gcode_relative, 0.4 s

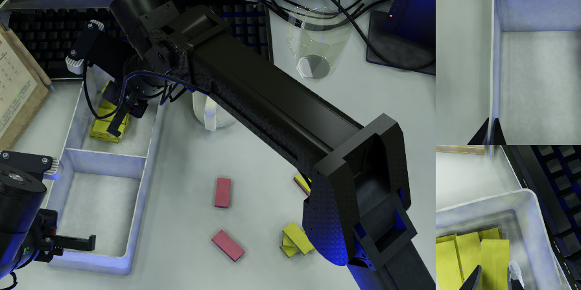R 467 105 62, 30 45 -84, 92 -38 12, 19. L 260 189 60, 56 -8 -83, -14 -99 0, 2. Camera -5 -5 711, 51 -4 -86, -1 -100 4

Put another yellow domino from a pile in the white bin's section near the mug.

T1 G91 G1 X0.5 Y2.0 Z-8.5 A0.2 B0.1 C1.0 S7.2
T2 G91 G1 X0.0 Y0.0 Z0.0 A0.0 B0.0 C0.0 S0.3
